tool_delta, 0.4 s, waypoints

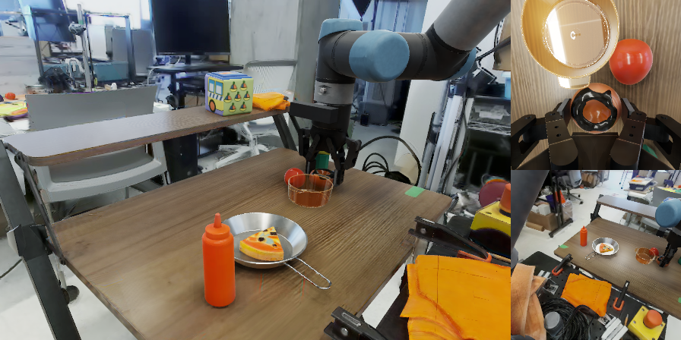R 157 277 685, 0 100 -1, -73 1 69, 56. Camera 302, 2 37 93, 100 -4 0

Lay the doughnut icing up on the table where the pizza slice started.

R473448448499499499460
